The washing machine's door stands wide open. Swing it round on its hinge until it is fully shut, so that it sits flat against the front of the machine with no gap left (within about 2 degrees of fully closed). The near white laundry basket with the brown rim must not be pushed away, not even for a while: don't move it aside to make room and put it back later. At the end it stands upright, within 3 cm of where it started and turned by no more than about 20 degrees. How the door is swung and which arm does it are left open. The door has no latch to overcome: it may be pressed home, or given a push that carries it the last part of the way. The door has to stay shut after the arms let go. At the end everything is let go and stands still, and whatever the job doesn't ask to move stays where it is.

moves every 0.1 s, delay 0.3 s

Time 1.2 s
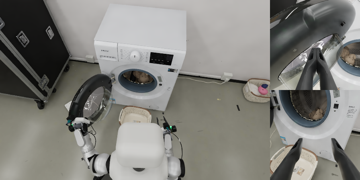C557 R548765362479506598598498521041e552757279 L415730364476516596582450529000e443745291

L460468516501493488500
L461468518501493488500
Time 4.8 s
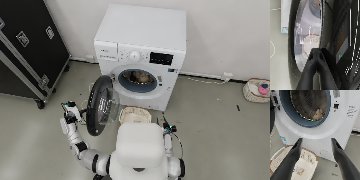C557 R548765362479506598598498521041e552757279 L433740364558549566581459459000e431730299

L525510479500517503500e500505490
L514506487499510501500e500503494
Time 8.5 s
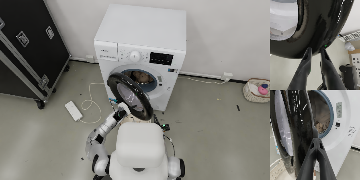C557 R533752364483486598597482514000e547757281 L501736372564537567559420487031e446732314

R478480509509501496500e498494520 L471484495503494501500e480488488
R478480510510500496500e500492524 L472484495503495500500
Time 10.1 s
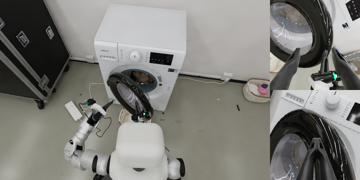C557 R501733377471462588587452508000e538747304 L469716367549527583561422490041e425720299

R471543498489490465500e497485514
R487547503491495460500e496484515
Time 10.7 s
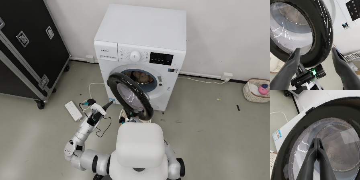C557 R485760377449520584530413539000e536738313 L469716367549527583561422490041e425720299

R547495528508512465500e498486508
R543487526508512472500e499488507
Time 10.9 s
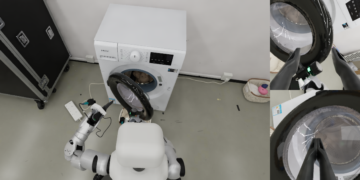C557 R493766382463534587504407538000e535734315 L469716367549527583561422490041e425720299

R533485520507509480500e498491504
R518488511505505489500e500495503
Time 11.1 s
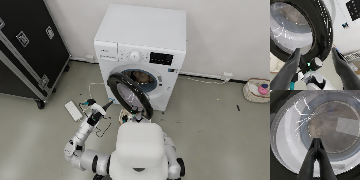C557 R501766386477537590487407535000e535732317 L469716367549527583561422490041e425720299

R509494505503503496500e502498502
R502498501
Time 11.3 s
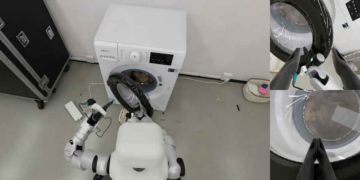C557 R510764391491536593472410532000e535730318 L469716367549527583561422490041e425720299

hold
hold
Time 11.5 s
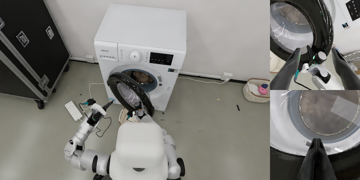C557 R513762393497533594467411531000e535729318 L469716367549527583561422490041e425720299

hold
R524486514501503497500e508493505
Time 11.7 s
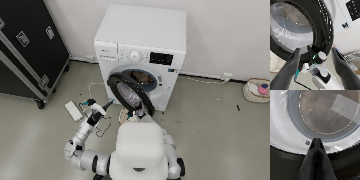C557 R513762393497533594467411530000e535729318 L469716367549527583561422490041e425720299

R577455539504512491500e524479515
R621427548506521489500e535466518
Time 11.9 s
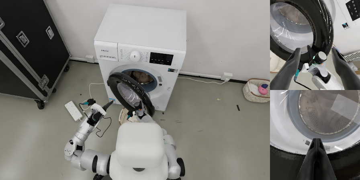C557 R513762393497533594467411530000e535729319 L469716367549527583561422490041e425720299

R597440535505518492500e527473513
R597437530507519492500e516477507
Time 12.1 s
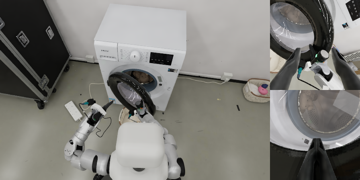C557 R523757397502533594464412531000e540725321 L469716367549527583561422490041e425720299

R532477507501506498500e503493502
R509494502
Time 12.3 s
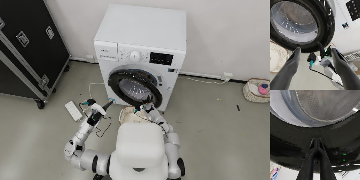C557 R545744405517529594463413534000e545720323 L469716367549527583561422490041e425720299

hold
hold
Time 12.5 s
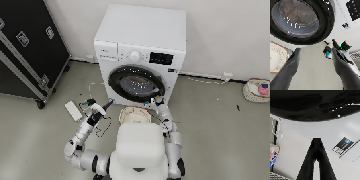C557 R552739406522528593463414535000e547717324 L469716367549527583561422490041e425720299

hold
hold
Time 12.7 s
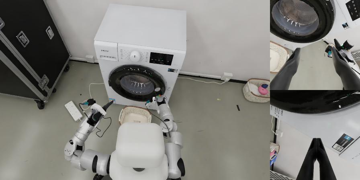C557 R553738406522528593464414535000e548717324 L469716367549527583561422490041e425720299

hold
hold
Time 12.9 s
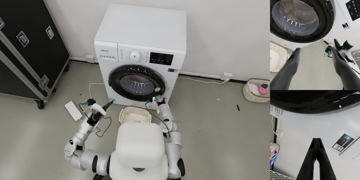C557 R553738406522528593464414535000e547717324 L469716367549527583561422490041e425720299

R501498497500500500540
R501493490500500500540
R503487484500500500529
R504481475500500501510
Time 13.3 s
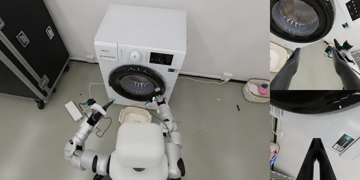C557 R552738406522528593463414535011e552716324 L469716367549527583561422490041e425720299

R504485479
R504480473
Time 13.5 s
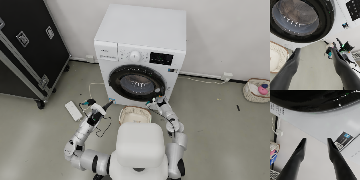C557 R553737403522528593463414535034e558714323 L469716367549527583561422490041e425720299

R504474462
R507469458
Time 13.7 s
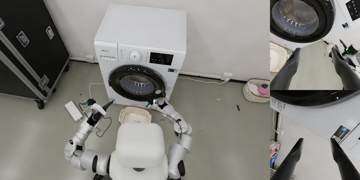C557 R554732397522528593464413535040e568710320 L469716367549527583561422490041e425720299

R506470457
R504482476
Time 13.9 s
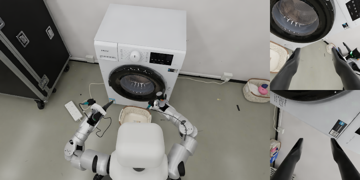C557 R554727389522529593464414535040e575707317 L469716367549527583561422490041e425720299

R501495495
hold
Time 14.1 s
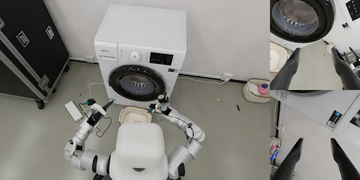C557 R555721380522529593464414535040e580704312 L469716367549527583561422490041e425720299

hold
hold
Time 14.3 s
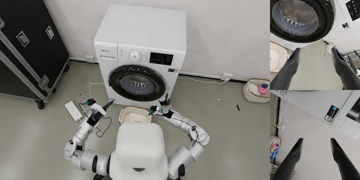C557 R555720378522528593464413535040e582703311 L469716367549527583561422490041e425720299

hold
hold
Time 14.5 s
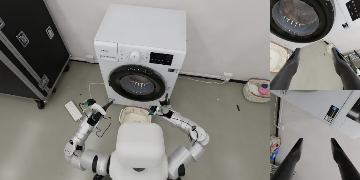C557 R555720378522528593464413535040e582703311 L469716367549527583561422490041e425720299

hold
hold
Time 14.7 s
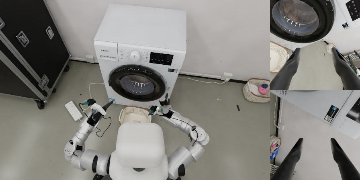C557 R555720378522528593464413535040e582703311 L469716367549527583561422490041e425720299

hold
hold
